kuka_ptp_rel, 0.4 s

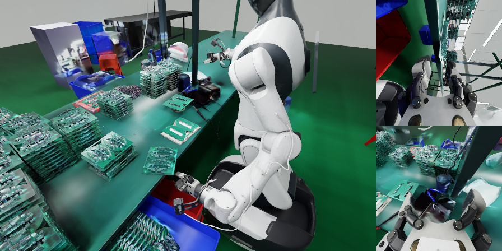R joints -87 -76 120 -127 -49 -26 61, 455 -337 278, 92 27 -29, 27 -96 -1, 120. L joints 119 -88 -137 -73 -26 -35 -68, 172 462 11, 97 -16 -15, 15 -4 99, 37. Camera -118 861 703, 40 -67 -62, -86 -51 0

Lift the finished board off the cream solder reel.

L: PTP_REL {A1 0.05, A2 0.18, A3 0.99, A4 0.45, A5 -1.20, A6 0.04, A7 0.44}
L: GRIP(35.7)
